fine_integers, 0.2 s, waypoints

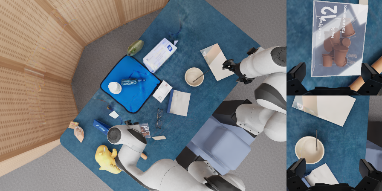R 331 -252 304, 0 -1 -100, -100 2 0, 85. L 504 327 89, -22 -5 -97, -78 60 15, 85. Camera 569 161 1167, 3 -4 -100, -76 -65 0
33108,-25241,30391,21982,-22361,90,8492,50440,32705,8854,13071,-26147,-840,8486

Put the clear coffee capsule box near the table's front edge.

33106,-25242,30390,21981,-22361,90,8492,49988,33528,8207,13410,-25876,-1165,8486
